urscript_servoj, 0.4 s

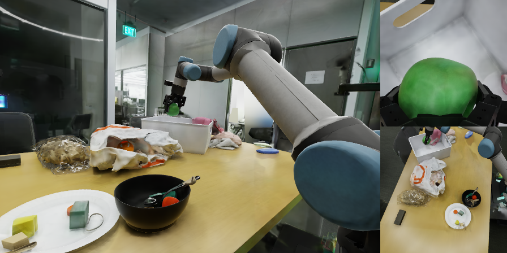R joints -209 -37 39 -108 -83 -23, 861 -294 211, 31 -3 -95, -9 -100 0, 72. Camera 103 481 271, 62 -77 -13, -77 -63 7
servoj([-3.6537, -0.6538, 0.6893, -1.8931, -1.4446, -0.4039])
rq_move(38)

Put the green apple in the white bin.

servoj([-3.6766, -0.5217, 0.8729, -2.2037, -1.4383, -0.4264])
rq_move(155)
